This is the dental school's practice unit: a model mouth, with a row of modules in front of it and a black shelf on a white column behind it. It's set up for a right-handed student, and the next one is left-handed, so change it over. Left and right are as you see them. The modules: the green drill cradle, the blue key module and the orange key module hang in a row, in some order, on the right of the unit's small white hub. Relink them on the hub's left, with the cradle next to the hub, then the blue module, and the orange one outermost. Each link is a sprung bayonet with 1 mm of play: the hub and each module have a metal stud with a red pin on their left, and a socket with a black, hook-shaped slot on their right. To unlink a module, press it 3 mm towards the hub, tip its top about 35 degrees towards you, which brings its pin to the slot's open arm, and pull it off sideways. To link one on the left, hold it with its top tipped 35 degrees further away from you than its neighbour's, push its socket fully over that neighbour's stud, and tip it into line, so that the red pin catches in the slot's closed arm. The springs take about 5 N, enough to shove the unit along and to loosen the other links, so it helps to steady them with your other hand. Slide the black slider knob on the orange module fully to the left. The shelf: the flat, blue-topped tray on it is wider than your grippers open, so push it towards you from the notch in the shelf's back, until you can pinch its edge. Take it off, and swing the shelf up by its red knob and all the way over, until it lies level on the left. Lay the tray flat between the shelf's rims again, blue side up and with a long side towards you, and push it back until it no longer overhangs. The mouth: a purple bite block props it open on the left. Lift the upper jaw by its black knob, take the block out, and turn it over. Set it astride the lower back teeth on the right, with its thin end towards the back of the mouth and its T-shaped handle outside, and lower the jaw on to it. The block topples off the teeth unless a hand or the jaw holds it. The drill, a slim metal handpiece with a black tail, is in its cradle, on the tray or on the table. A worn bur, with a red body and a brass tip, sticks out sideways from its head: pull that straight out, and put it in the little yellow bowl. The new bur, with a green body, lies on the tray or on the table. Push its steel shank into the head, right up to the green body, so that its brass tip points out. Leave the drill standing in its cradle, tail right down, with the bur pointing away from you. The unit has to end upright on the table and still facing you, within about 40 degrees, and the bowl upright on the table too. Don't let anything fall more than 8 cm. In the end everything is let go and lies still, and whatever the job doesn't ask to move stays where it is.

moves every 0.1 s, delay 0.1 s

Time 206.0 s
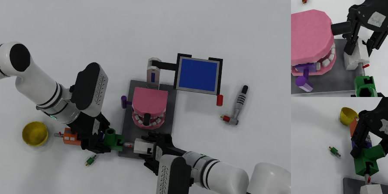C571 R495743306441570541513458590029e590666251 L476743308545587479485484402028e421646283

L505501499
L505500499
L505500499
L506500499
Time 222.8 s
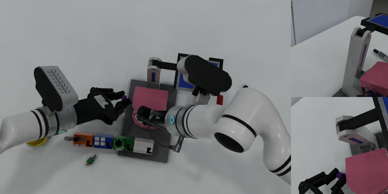C571 R496726317460588527583547470015e573665265 L486732331573554542557486419011e402645272

L500500500500500500490
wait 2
R501497501497500500490 L500499500499500501490
R501495502495500501490 L500499501497500501490
R501491505490500502490 L500498501495500501490e501493505
R501488507486500503490 L500497502494501501490e503490507
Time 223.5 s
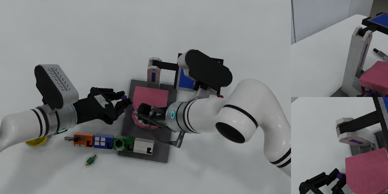C571 R497724317459589522583546468015e572662268 L486732331572556540558483420011e403644273

R502487509484501503490 L500495502494501502490
R502487510484501503490 L500495501493501503490
R501489510486501503490 L500494498494501502490
R501491509488501503490 L500494497495501502490e500489504
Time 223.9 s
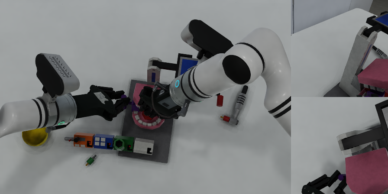C571 R497720320457590502582540459015e567653277 L486731331571561534558475422011e404639277

R501494506493501501490 L498496495e495496498
R500497503 L497496498
L490499499
L486499502
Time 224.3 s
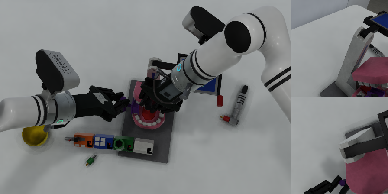C571 R497718322456590495581537455015e562648281 L485729329571563531558473423011e403636277

L481500504
R500500500501501500490 L479502504501500500490e490505490
R499504497507501499490 L485496508496494499490e492500494
R498508493513500498490 L492489513490488497490
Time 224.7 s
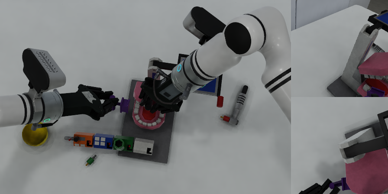C571 R497718321456590497581538454015e564650280 L479729330571563531559472424011e401636275

R497511490517498497490 L498482516489487496490
R497513489519498497490 L498482517489487496490
R498515490520498497490 L497484514489487496490
R497515490520499497490 L497486513489488496490
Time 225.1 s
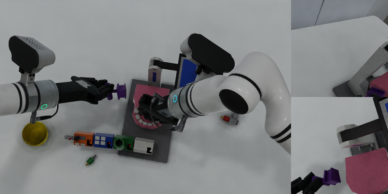C571 R497723318459589518582545464015e571660271 L477723336569564534569456443011e401631277

R497516492520499496490 L496488507489487496490e495491498
R497516492519499496490 L497489504490487496490e492493495
R497514493517499497490 L496492498490487496490
R497513494515499498490e504513475 L494495493489486496490
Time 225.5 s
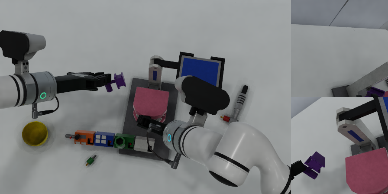C571 R497730316463583542584549478015e574670258 L476719338567565537574443465011e399627276

R497511495511499498490e504507483 L494498487488486495490
R497508496509499498490 L493500484489487495490
R498504497505499499490 L494501483490488495490
R498502497 L495501484491489496490
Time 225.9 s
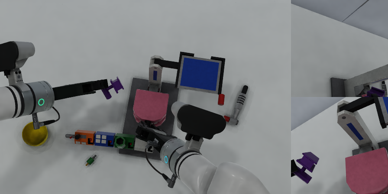C571 R497733315465576555586550485015e575674250 L474718333565565539574434488011e396625273

R497500498e504496507 L495502487493491497490
R497500498e504494509 L497501492496494498490
R498500498 L497501493497495498490
R498500498 L498500493496495498490
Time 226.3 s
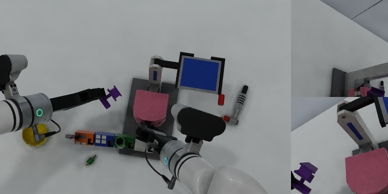C571 R497734315465576555586550486015e576673251 L473718329563566541571430502011e392626269

R498500498 L497501493496495498490
R498499499 L497500494497496498490
R498499499e503495508 L497501493496495498490
R498500499e503494509 L497501494497496499490
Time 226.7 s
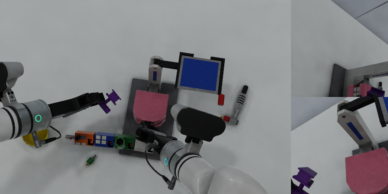C571 R497734315465576555586550486015e576673251 L473719326563566541569428510011e390627267

L499500497
hold
hold
hold
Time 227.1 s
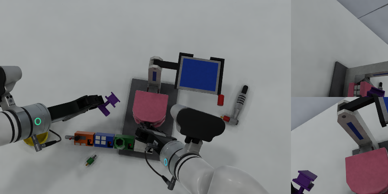C571 R496734314465576555586550486015e577672253 L472719325562566542568428513011e390627266

hold
hold
hold
hold
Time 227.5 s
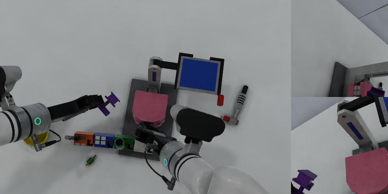C571 R496734314465576555586550486015e577672253 L472719325562566542568428513011e390627266

R500499500500500500516 L503498500495494498490
R500499500500500500516 L506496501491489496490
R501499501500500500513 L509493501491488495490
R504500502 L509493502491487495490
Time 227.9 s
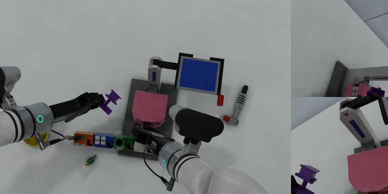C571 R495733314464576554585550487028e577672254 L473718325560567543563427526012e390627266

R506491497500503500500 L510495500490487494490
R509482492499504502500 L510495499489487494490
R503480495498509506500e502499500 L510495499490487494490
R501484502496514508500e494502501 L510494500491487494490
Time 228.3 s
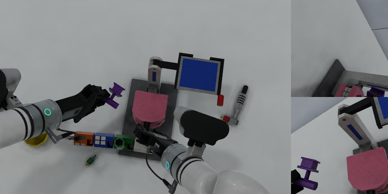C571 R497729312465576555583552481029e577672253 L476715326557569545549427548012e390629265

R497485505496515509500 L510495499490487494490
R496486505496516510500 L510495499490487494490
R496487505496515510500 L511495500491487494490e503523494
R496487505496515510500e489501505 L510495500491487494490e504526493
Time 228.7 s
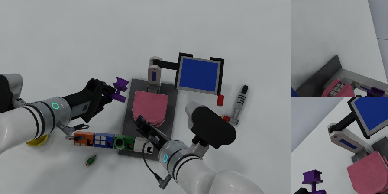C571 R496723314467575558570560461029e573674252 L479712327554570547532431565012e391634265

R497486506496516510500e490499509 L510496499490487493490
R496485506497515509500 L510496499491487493490
R495486506497515510500 L507498499495493496490
R496487505497515511500e490499507 L504499498
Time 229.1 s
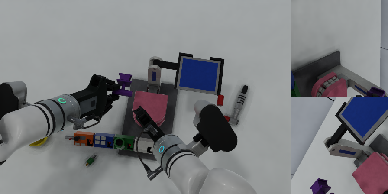C571 R495718316470574560549566444029e568675253 L483711328552571548513438577012e393642263

R497487505496515511500e493496511
R497486506497514509500
R496486506497515511500
R496487505497515511500e489497507
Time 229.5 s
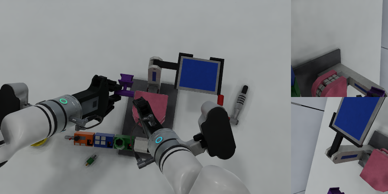C571 R493712318472573563525569432029e563675255 L483711327552571548512438578012e393642263

R497488505497515511500e491495512
R497487506498514510500
R497492509497514510500
R495497511497512509500e492495509
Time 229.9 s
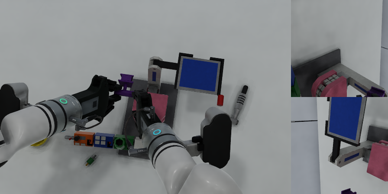C571 R491708321474571565498567426029e558674256 L483711327552571548512438578012e393642263

R497500508498507505500e500492514
R499502507
R500505506
R500507505e508491513
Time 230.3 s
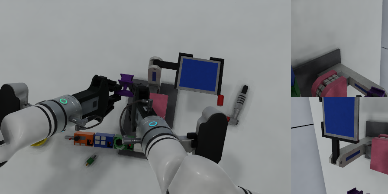C571 R490708323475571566488565425029e556672260 L483711327552571548512438578012e393642263

R500506505e509488517
R501505507
R500505506
R501504503500501500471
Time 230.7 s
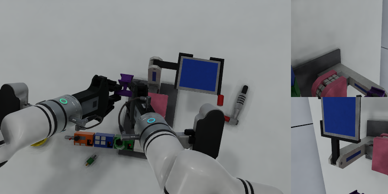C571 R489710326475571566487565425029e558669264 L483711327552571548512438578012e393642263

R501502501500501500471e504494508
R501501500500500500483e504493508
R501500501500499499490
R501500500500500499490
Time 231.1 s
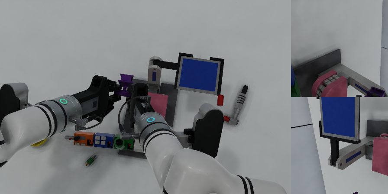C571 R489710326475571566487565425011e559668265 L483711327552571548513438578011e393642263

R501500500500500499490
hold
hold
hold
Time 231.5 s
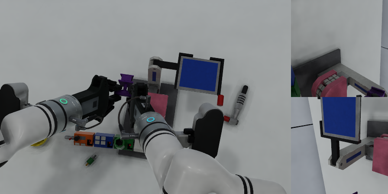C571 R489710326476571566487565425011e559668265 L483711327552571548512438578011e393642263

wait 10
L500500500500500500520
L500500500500500500520
L500500500500500500516
hold
hold
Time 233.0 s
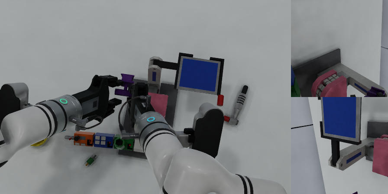C571 R489710326476571566488565425011e559667266 L483711327552571548512438578029e393642263

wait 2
R504500499502493497490
R510500497505487493490
R513500497506484491490 L494493494501501501500
R513500496506484490490e531483510 L489485488
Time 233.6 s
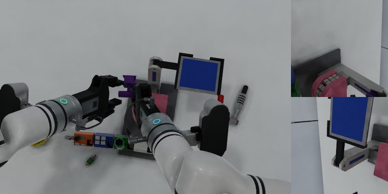C571 R492711326473570566501569427011e565666267 L483710327552571548513438577030e393642263

R513499497506484490490e530481509 L491492489505505506500
R512499497506483490490 L498502490508510510500
R513500497507484491490 L504509490509512512500
R514501497507484491490 L508511492509512511500e510514504
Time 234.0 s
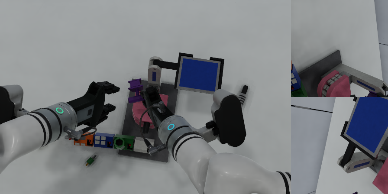C571 R497711324467568565527573437011e577659269 L481708323550572549526434571030e391640262

R513501496507484490490 L510512492509512511500e511516505
R513500497507485490490 L509512492508512511500
R513501496508485491490 L509512492509513512500
R514502497508485491490 L509511493509512512500
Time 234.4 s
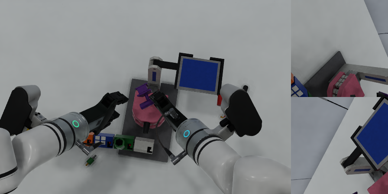C571 R502711323461566564549574454011e587653269 L484713320546574550549433555030e395644265

R514505495508485490490 L510512491508512512500
R513504496509484490490 L510511492508513512500
R513505495508485491490 L510511493508513511500e514510506
R514505497508485491490 L509512494508513512500e515511505
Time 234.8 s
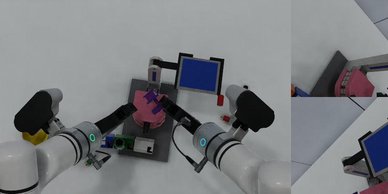C571 R507712322455563563567571477011e596647266 L488718317541576551569438537030e401647269

R515507497509485490490 L508513493507512512500
R515508497510486490490e515495484 L508512493507513512500
R515509496509486490490e514499482 L508511493508513512500
R515509496509486491490 L509512494508513512500
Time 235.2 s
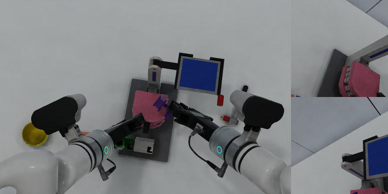C571 R512715321450561562578562502011e603643262 L491723315537577551584449517030e407650272

R515508498510487492490 L509512493507513512500
R515510497510487491490 L509511494507513513500
R514511497510487491490 L509513495506514513500
R514510498511487491490 L510514496506514512500e518511501
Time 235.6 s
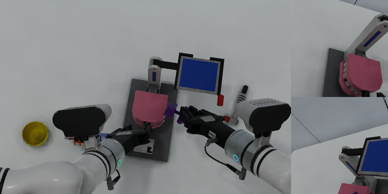C571 R517718319445558560582550527011e607643255 L494728312532579552593464496030e415652276

R514511499511487491490 L509517502504508508500e512516494
R513512500511487491490 L509519506501502502500
R508507501507493495490 L505512506
R504509503506494496490 L501505502500500501471
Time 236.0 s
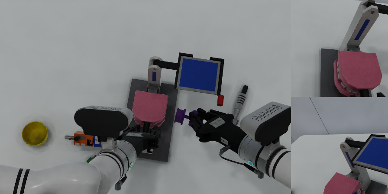C571 R522722319441555558580535549011e610646246 L497734314531579552595473485030e420655276

R501511505509490494490 L500501500500500501471
R503510504506494496490 L499500500500500500483e497507493
R500506506 L500500500500500500486e496508492
R495504506 L500500500500500500486
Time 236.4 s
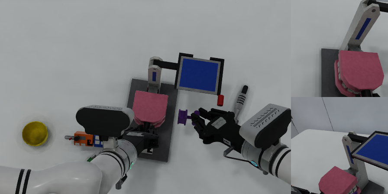C571 R523726320438554558577525559011e608653241 L497734314530580552595474484015e420657275

R494504506 L500500500500500500486
R494504505
R495504505
R494504505
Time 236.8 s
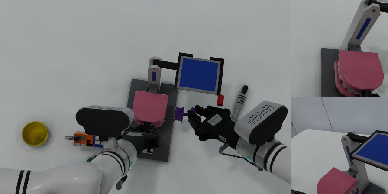C571 R521728322438553558577526559011e606655243 L498734314530580552595474484015e420657275

R495504505 Le498506494
R496502503 Le498505494
hold
hold
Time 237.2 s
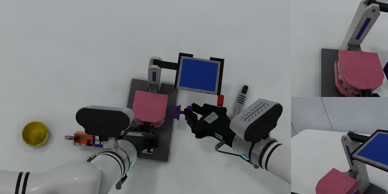C571 R520729324438553558577526558011e604656244 L497734314530580552595474484015e420658274

hold
R500499499501501500490 L500495501495500501490
R501499498501503500490 L500491501490500502490
R500499498 L501485503485500503490
L501483505482500504490
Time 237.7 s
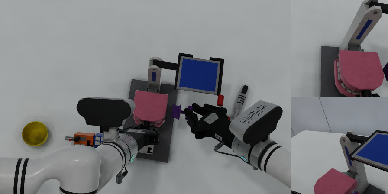C571 R520729324440553560578525557011e604656243 L498732314529585544596474487015e421653278

L501481509482500504490
L501481511482500503490e515471517
L502481512482499503490e519478513
L502482514482498504490
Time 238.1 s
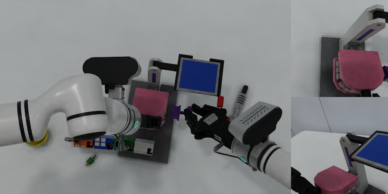C571 R520729323440553560578525557011e605656244 L498726315525595518597476493015e426640287

L502483515483498504490
L503484516483498504490
R492500502 L502488514487499503490
R484500503 L502492511491498502490
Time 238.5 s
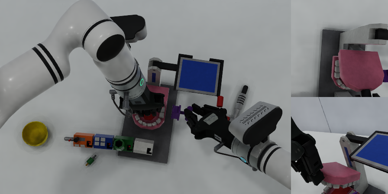C571 R520729324440553560579525557011e604656244 L498720319521598493598479499015e439634291

R481500503 L502496507496499501490
R482500502 L501498504
R490501504 L501500502
R495502504 L501500502
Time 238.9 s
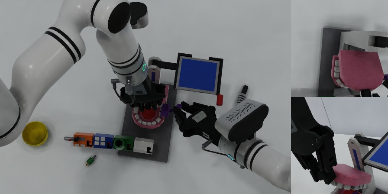C571 R514728325440553560578525557011e602656250 L498718321519597487598481501015e448631291

R499504505502500500490 L500501501502500499490
R499504506504500500490 L500502500503500499490
R501506504506500499490 L500504498506500498490
R501505502507500499490 L500506497509500498490
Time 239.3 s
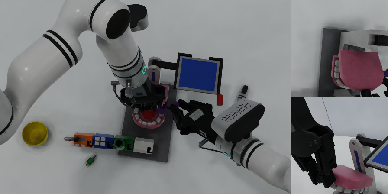C571 R513730327440551562578522558011e600660247 L499719320519598490598481501015e444632291

R501504500506501499490 L498508495512501497490
R501503500505501499490 L498509495512502497490
R500502500503500500490 L498506496508502498490
R500502499502501501490e487513483 L498505497507501498490
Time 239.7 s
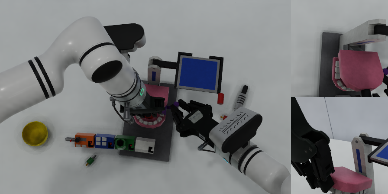C571 R513731327440546566578515560011e595668237 L498722318522597504598478498015e433635290

R500502499502501500490 L499505497508501498490
R500502499502500500490 L499505498507501498490
R499502499 L499505498506501499490
R500503499501501500490 L499505498507501499490
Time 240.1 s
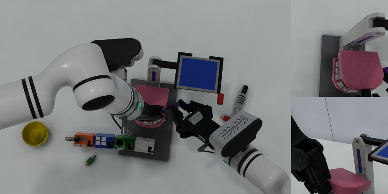C571 R513731327440544567578513561011e591672231 L498724317523596513597477496015e428637288

R500502499 L499505498507501498490
L499504498505501498490
hold
hold
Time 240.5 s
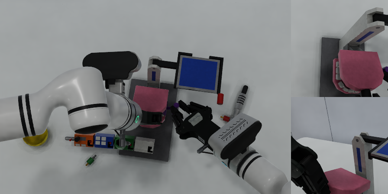C571 R513732327441543568579513560011e589673229 L498726316525595521597476494015e425639287

hold
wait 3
L500500500500500500516
L500500500500500500516
L500500500500500500514
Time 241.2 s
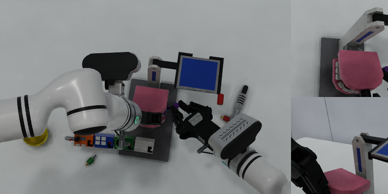C571 R513732327441543568579513560011e589673229 L498726316526594521597475493022e425639287

hold
R500500500500499500514 L498488497499499499500
R500499500501499500511 L496476494498499497500
R500499500500500500508 L501473493497498490500
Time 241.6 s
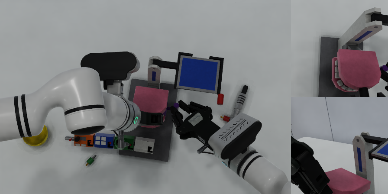C571 R513731327441543568578512561016e590673229 L498723315527594520596474494030e423639286

Re502499502 L505477493496496485500
R507493491 L505484494497494484500
R514487482 L505488496499492484500
R513478480501505502500 L503493497500492486495
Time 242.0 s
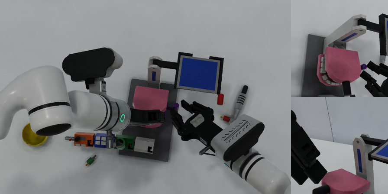C571 R515730324441543568578513561021e592671228 L500714313544588520589455500030e412639282

R506470483502509504500 L502496499501493488495
R501466483502509505500 L502497499501493489500
R502465489501511507493 L503498499501492489500
R502464494500512508493 L504498499501492488500
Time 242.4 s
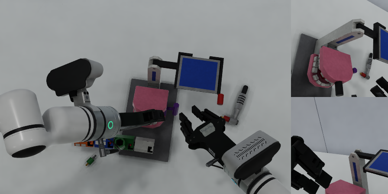C571 R518718319447538576585516551020e600665224 L501712313556578528580441507026e404646273

R501470497500510507495 L504499498501494490500
R501476511498509506495 L503500499501493490500e493525470
R502480525496511507495 L504498499501493488500e495527465
R500478527498510507500 L503499498501493489500
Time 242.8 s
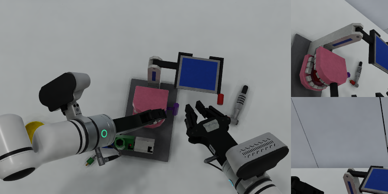C571 R520707321457536582590526536011e601664227 L503711313564568536570429512026e401655262

R501484529494508505500 L503500500501492488500
R504490534489507503500 L506499500501492486500
R503489528493505501500 L503502499500494490500
R503492523491504499500 L504502500501494489500
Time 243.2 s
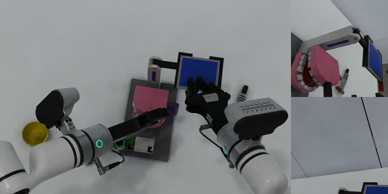C571 R520703333464544582591534522009e600660244 L504710314570556544556418515026e400663248

R505499523485504498500 L507500503503492485500
R506495526484503496500 L508503502503491484495
R507498524484503495500 L510503502503491484495
R508499522484503494500 L513504504504492483495
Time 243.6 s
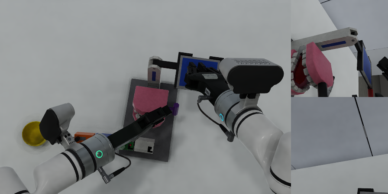C571 R521705340470563571594534510009e597647264 L507710315574538555537408514023e404669237

R508500521484502494500 L514505505505492484500
R509500522484502495500 L517506506506492485500
R509501522483503495500 L521505507507492485500
R508505521485504495491e469476524 L522506507507493486500
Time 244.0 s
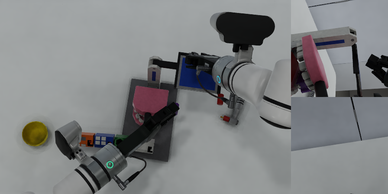C571 R523707346477582552597526501009e589632278 L512711318573516566514401508020e413675234

R507511518486504495491 L523504507507493486500e545514515
R505517508492503497500 L516502503504496492500e528507513
R503515503498503499500 L509500499
R501512498 L502499500
